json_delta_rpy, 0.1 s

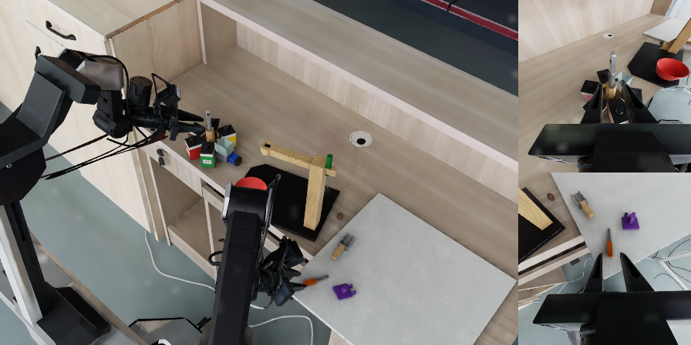R 349 -238 44, 72 -39 -58, -48 -88 1, 27. L 518 232 109, 71 -64 -29, -67 -74 0, 30. Camera -151 -547 1073, 50 43 -75, 65 -76 0

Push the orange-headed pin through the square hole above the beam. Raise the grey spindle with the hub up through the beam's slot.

{"right": {"position": {"x": 2.8, "y": -1.0, "z": -2.4}, "grip": 0.27}, "left": {"position": {"x": 1.7, "y": -1.6, "z": -0.9}, "grip": 0.28}}
